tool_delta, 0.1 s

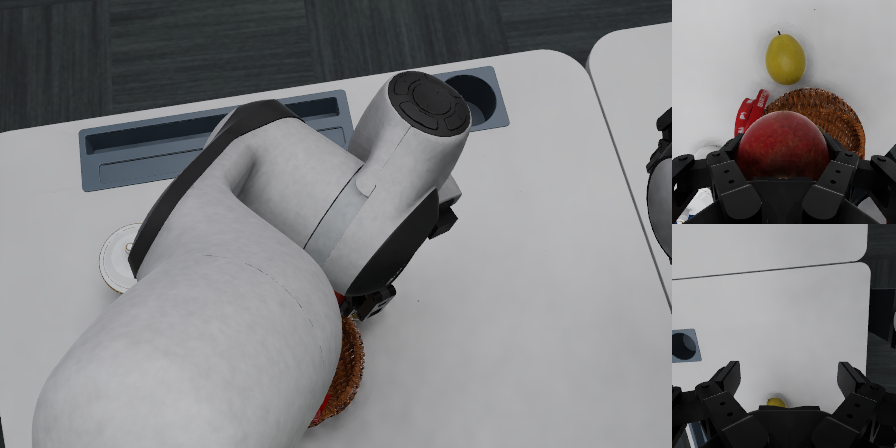R 309 709 306, -2 100 3, 10 3 -99, 85. L -6 871 297, -24 97 -11, 52 3 -86, 65. Camera 1033, 0 92 38, 100 0 0

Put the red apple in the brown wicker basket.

L472540507501502506460
